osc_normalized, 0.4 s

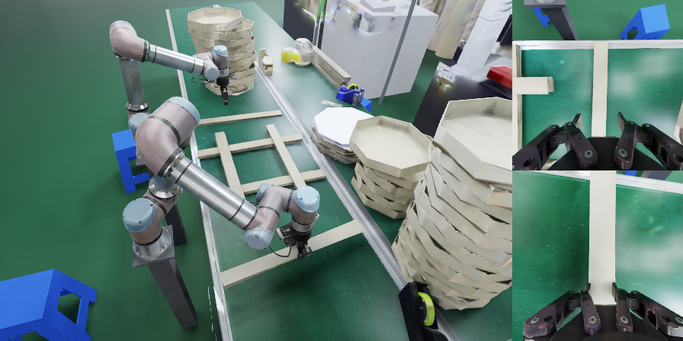R 543 -537 79, -1 0 -100, -13 99 0, 45. L 477 501 148, 0 0 -100, 4 100 0, 74. Camera 246 -1043 1047, 19 69 -69, 96 -27 -1

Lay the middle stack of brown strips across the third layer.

[-0.002, 0.006, 0.010, 0.000, 0.000, 0.000, 0.89, -0.003, -0.003, 0.001, 0.002, 0.010, 0.005, -0.69]
